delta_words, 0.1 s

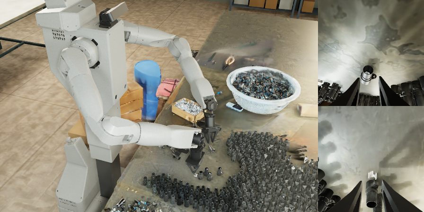R 184 1264 1265, 1 100 -1, 46 0 89, 31. L 295 1267 1495, 5 91 -42, 89 15 43, 29. Camera 1310, 0 56 83, 100 0 0

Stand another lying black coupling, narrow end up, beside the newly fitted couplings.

R left 1 down 9 away 2 tipaway 0 close 1 L right 3 up 2 near 1 tipaway 1 cw 16 tipright 8 open 1
